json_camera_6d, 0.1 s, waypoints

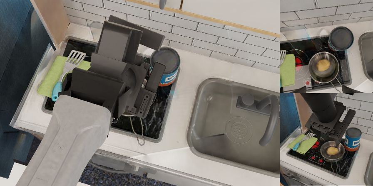R -33 6 719, 18 -15 97, 92 38 -11, 74. Camera 814, 0 -28 -96
{"arm": {"position": [-0.033, 0.006, 0.719], "rotation": [0.352, -0.912, -0.208, 0.919, 0.379, -0.108], "gripper": 0.074}}

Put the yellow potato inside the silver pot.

{"done": true}
